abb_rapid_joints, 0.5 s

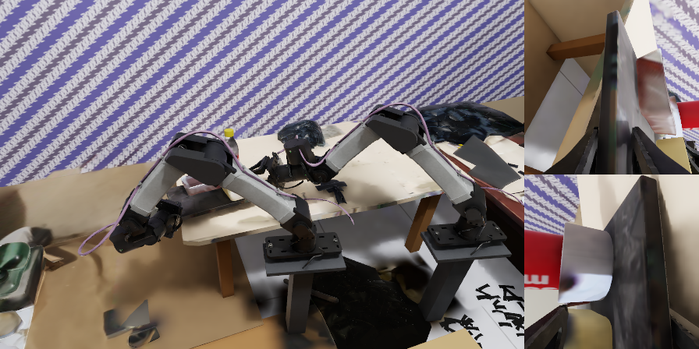R joints 61 141 85 33 -6 83, 287 338 41, 34 86 -38, -6 -38 -92, 61. L joints 86 139 89 -65 65 40, 177 580 31, 89 -24 -38, 30 -31 90, 23. Camera -645 403 782, 79 -8 -61, -10 -100 0
T_ROB_R: MoveAbsJ [61.4,141.5,85.5,33.4,-6.0,82.7], vmax, fine, tool0;
T_ROB_R: g_MoveTo 61.3;
T_ROB_L: MoveAbsJ [85.9,139.4,89.2,-65.3,65.2,40.3], vmax, fine, tool0;
T_ROB_L: g_MoveTo 22.7;

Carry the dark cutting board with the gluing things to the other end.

T_ROB_R: MoveAbsJ [61.3,142.5,84.6,36.8,-6.7,82.8], vmax, fine, tool0;
T_ROB_R: g_MoveTo 61.7;
T_ROB_L: MoveAbsJ [85.8,139.6,89.2,-65.2,63.8,40.5], vmax, fine, tool0;
T_ROB_L: g_MoveTo 17.1;
